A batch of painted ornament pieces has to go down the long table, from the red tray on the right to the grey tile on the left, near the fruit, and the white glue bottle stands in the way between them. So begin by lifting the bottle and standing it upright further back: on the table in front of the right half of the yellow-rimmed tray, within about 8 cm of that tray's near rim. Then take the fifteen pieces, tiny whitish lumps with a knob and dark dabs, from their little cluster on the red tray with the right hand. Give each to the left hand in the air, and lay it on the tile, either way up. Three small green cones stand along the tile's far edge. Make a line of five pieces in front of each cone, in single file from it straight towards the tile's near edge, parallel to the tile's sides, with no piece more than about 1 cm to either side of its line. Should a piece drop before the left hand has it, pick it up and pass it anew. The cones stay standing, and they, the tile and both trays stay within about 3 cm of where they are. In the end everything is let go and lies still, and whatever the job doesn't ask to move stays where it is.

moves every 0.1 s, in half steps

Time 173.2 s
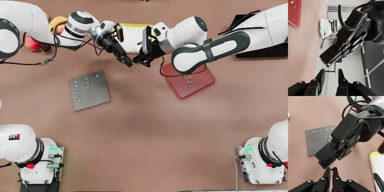C570 R487712374428570500498498600008e628618335 L484709367569503428503400499029e377632345

R504494488 L522508524496490492500
R508498490 L520508526496490492500
R510502492 L518508526496490494500
R510504494 L518508526498490494500
R508504494 L516506526498490494500
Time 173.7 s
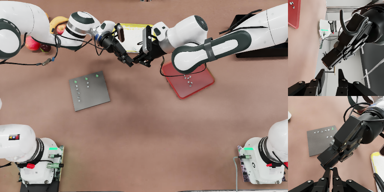C570 R488712373429570499498500600008e628617334 L485709368570502428502400499029e378633345

R504502494 L514508522498492494500
R504502496 L510508516498494496500
R504500498 L506506510
L502502504
hold
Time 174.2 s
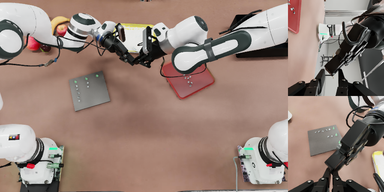C570 R488712372429570498498501600008e628617334 L487710371572499431500400501029e377636347

L498494500
L496496498
L496498498
L496500496
L498500496
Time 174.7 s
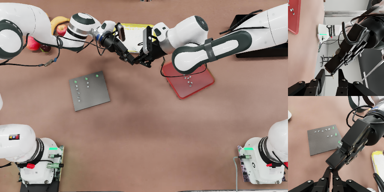C570 R488712372429571499498500600008e628616334 L486710371572499431500400501029e377636347

L498500494
L498500494
L498500494
L498500494
L498500494
L498500494
L498500496
L498498496
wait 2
